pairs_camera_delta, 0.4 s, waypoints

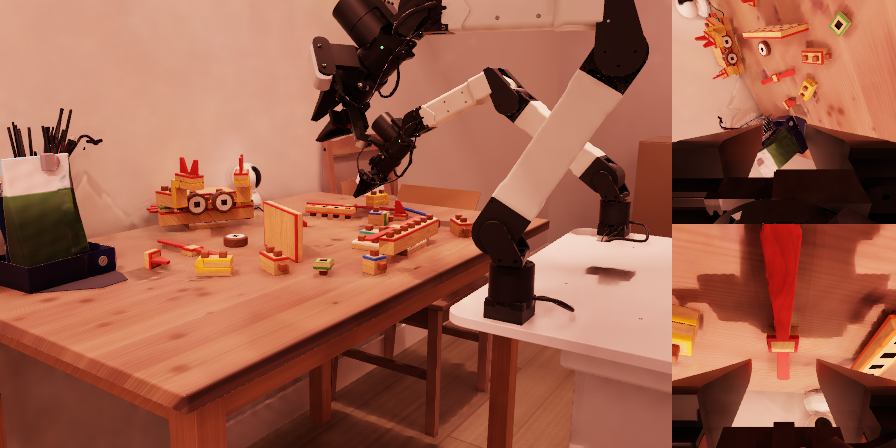R 69 -84 1732, -58 70 42, -41 20 -89, 53. L -23 -152 1012, -55 52 65, 19 84 -51, 41. Camera 334, 0 -98 -21

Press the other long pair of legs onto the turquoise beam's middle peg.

R: position x=-19 y=+22 z=+14 rotation rx=+0.1 ry=-0.2 rz=-0.1 grip=+1 | L: position x=+0 y=+0 z=+0 grip=-1
